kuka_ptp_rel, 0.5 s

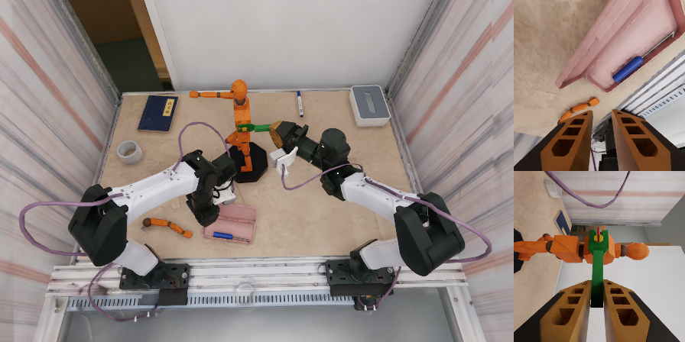R joints 27 77 38 40 -24 -90, 336 -52 281, 61 79 0, -1 0 100, 14. L joints -45 86 60 -73 0 10, 152 157 100, -11 11 -99, -82 -57 3, 24. Camera -171 4 939, 50 -1 -87, -2 -100 0

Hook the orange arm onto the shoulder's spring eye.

R: GRIP(0.0)
L: PTP_REL {A1 5.55, A2 -3.55, A3 -1.31, A4 -0.78, A5 -0.47, A6 -13.43}
L: GRIP(45.7)
